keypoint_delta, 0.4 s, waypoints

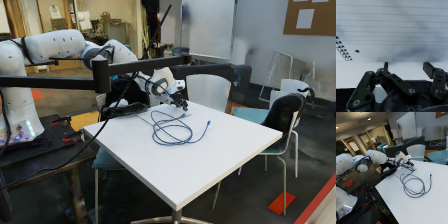R 91 528 1393, 40 86 31, -60 -1 80, 79. Camera 534, 0 37 93, 100 1 0

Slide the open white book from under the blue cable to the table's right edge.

R464515478468517489460519471
